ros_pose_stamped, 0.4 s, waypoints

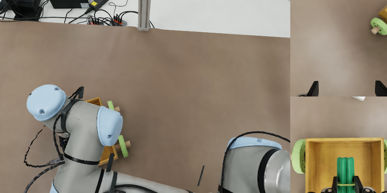R 325 145 161, -12 -5 -99, -38 92 0, 29. L 370 490 333, 0 0 -100, -39 -92 0, 87. Camera 227 -29 834, 39 -2 -92, 4 -100 4
right_pose: {position: {x: 0.3254, y: 0.1454, z: 0.1607}, orientation: {x: 0.193, y: -0.979, z: 0.014, w: 0.066}}
right_gripper: {position: 0.0293}
left_pose: {position: {x: 0.3698, y: 0.4896, z: 0.3334}, orientation: {x: -0.980, y: 0.201, z: 0.002, w: 0.002}}
left_gripper: {position: 0.0870}

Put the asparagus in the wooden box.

right_pose: {position: {x: 0.3254, y: 0.1454, z: 0.1407}, orientation: {x: 0.193, y: -0.979, z: 0.014, w: 0.067}}
right_gripper: {position: 0.0023}
left_pose: {position: {x: 0.3704, y: 0.4891, z: 0.3345}, orientation: {x: -0.978, y: 0.206, z: -0.001, w: 0.003}}
left_gripper: {position: 0.0875}
